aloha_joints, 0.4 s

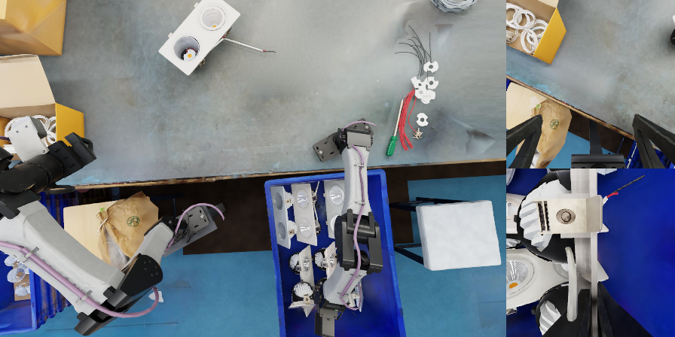R joints 143 161 120 -24 -17 -105, -505 0 223, -50 0 -87, -83 30 48, 5. L joints 13 74 91 -79 7 10, 274 358 634, 47 -1 -88, 2 -100 2, 90. Camera -2 0 1179, 8 0 -100, -48 -88 -4
[0.225, 1.298, 1.591, -1.386, 0.114, 0.177, 1.00, 2.499, 2.813, 2.097, -0.418, -0.302, -1.840, 0.05]

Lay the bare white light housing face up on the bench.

[0.225, 1.298, 1.591, -1.386, 0.114, 0.177, 1.00, 2.498, 2.798, 2.073, -0.396, -0.335, -1.840, 0.73]
